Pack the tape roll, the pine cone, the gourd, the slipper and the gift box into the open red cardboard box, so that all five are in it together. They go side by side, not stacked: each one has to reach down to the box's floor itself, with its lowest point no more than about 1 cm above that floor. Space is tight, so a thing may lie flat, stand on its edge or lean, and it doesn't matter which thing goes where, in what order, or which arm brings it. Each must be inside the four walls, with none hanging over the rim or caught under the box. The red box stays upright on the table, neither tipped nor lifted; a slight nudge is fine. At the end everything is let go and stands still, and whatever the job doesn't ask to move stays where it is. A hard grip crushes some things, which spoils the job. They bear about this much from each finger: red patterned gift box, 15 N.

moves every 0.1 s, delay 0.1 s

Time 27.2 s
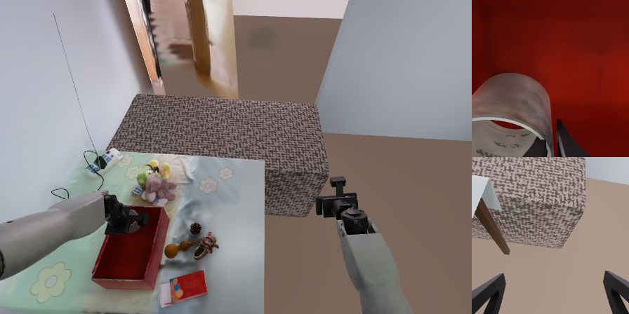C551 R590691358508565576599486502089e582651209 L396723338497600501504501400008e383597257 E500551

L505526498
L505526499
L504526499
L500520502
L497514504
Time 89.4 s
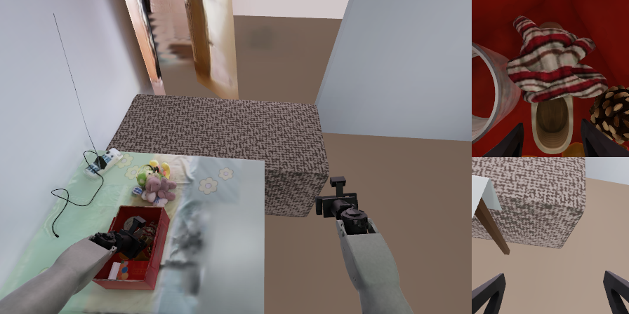C551 R590691358508565576599486502089e582651209 L407739331520591535586501448050e391621227 E500551

L495471499
L493464500
L496456500
L499452499
L500451491500505500500e476470484
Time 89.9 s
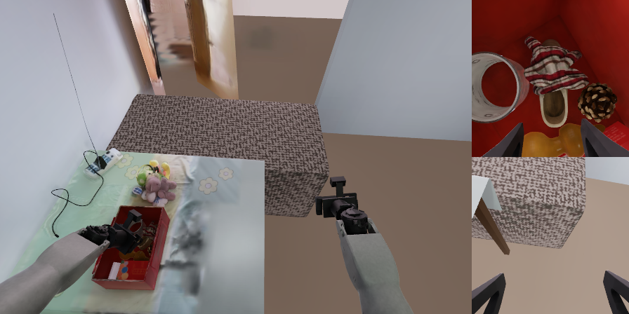C551 R590691358508565576599486502089e582651209 L406723332521591535585501448050e383613223 E500551

L499452485500510501500e474464485
L497455477499514501500
L494455475499516501500
L493472485499510502500
L493488495500503502500
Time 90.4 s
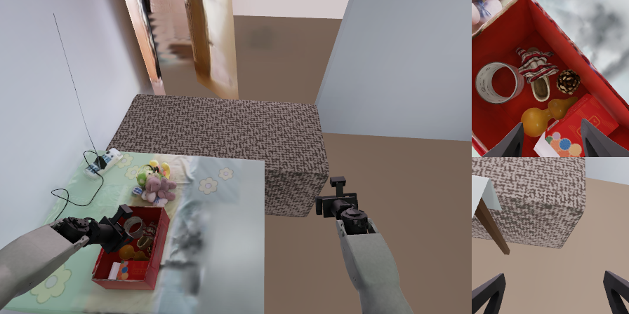C551 R590691358508565576599486502089e582651209 L407701325527591530574500433050e371596218 E500551

hold
L504501498
L503500498
L502500499
hold
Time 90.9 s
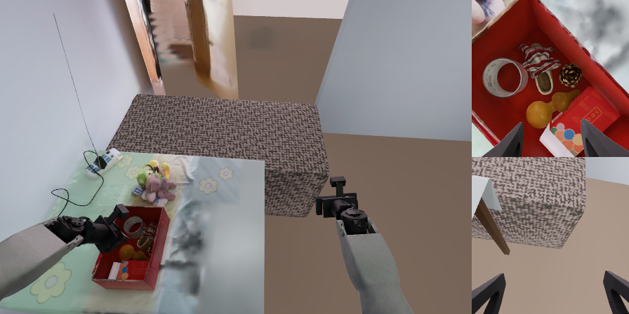C551 R590691358508565576599486502089e582651209 L405699324526592530573501432050e369593217 E500551

hold
hold
hold
hold
hold
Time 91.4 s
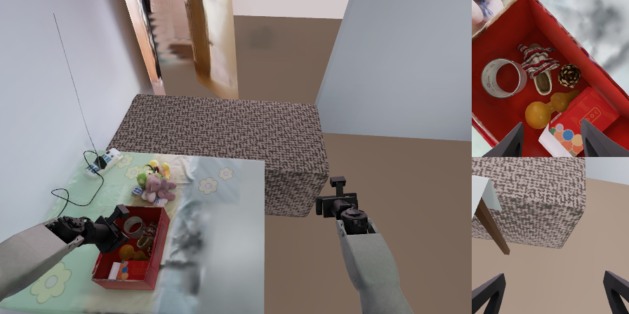C551 R590691358508565576599486502089e582651209 L406699324526592530573501432050e369593217 E500551

hold
hold
hold
hold
hold
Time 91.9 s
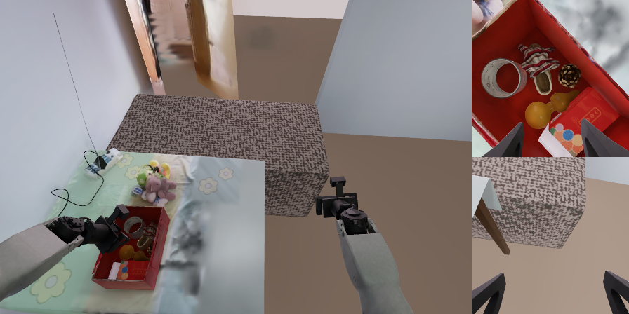C551 R590691358508565576599486502089e582651209 L406699324526592530573501432050e369593217 E500551

hold
hold
hold
hold
hold
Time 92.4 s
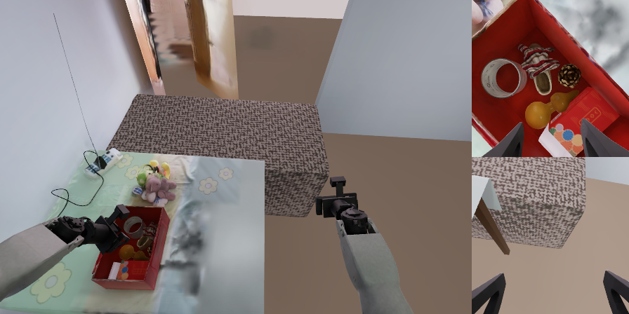C551 R590691358508565576599486502089e582651209 L406699324526592530573501432050e369593217 E500551

hold
hold
hold
hold
hold
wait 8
done
